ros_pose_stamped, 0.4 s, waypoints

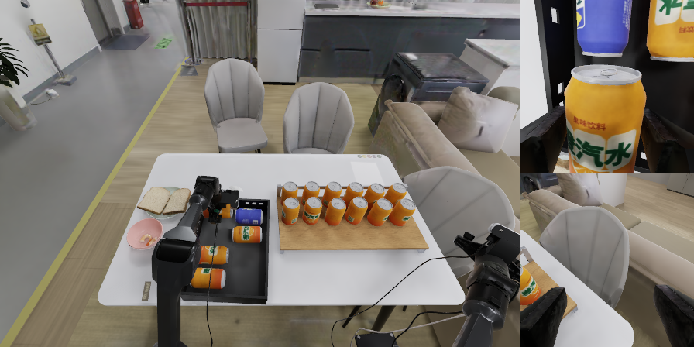R 247 -544 291, 61 -67 -44, -73 -69 4, 83. L 491 236 105, 25 -3 -97, -97 3 -25, 66. Camera -82 75 895, 70 0 -71, 1 -100 1
right_pose: {position: {x: 0.2469, y: -0.5435, z: 0.2908}, orientation: {x: 0.782, y: -0.325, z: 0.481, w: 0.226}}
right_gripper: {position: 0.0827}
left_pose: {position: {x: 0.4913, y: 0.2359, z: 0.1052}, orientation: {x: -0.690, y: 0.712, z: -0.101, w: 0.081}}
left_gripper: {position: 0.0656}

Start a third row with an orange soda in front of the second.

right_pose: {position: {x: 0.2469, y: -0.5435, z: 0.2908}, orientation: {x: 0.782, y: -0.326, z: 0.481, w: 0.225}}
left_pose: {position: {x: 0.4977, y: 0.2364, z: 0.1162}, orientation: {x: -0.691, y: 0.706, z: -0.118, w: 0.096}}
left_gripper: {position: 0.0241}
